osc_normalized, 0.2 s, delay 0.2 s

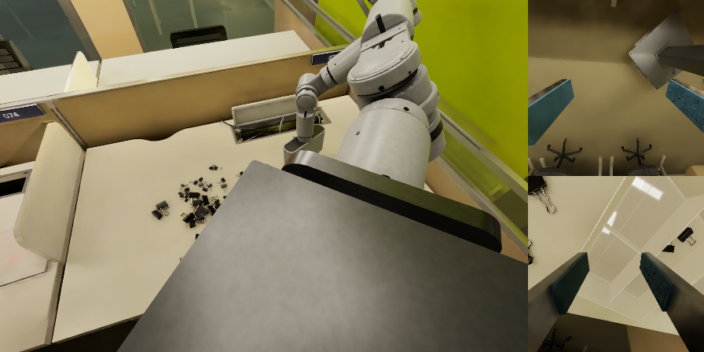R 171 -629 118, -9 0 -100, -39 -92 3, 52. L 414 411 400, -4 -5 -100, -66 -74 6, 94. Base. Head -63 52. Camera 28 -58 861, 29 -53 -80, -89 -46 -2

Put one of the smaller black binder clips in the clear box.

[0.171, 0.345, -0.096, -0.007, -0.042, 0.006, -0.09, 0.000, 0.000, 0.000, 0.000, 0.000, 0.000, -1.00, 0.000, 0.000, 0.000, 0.000, 0.000]
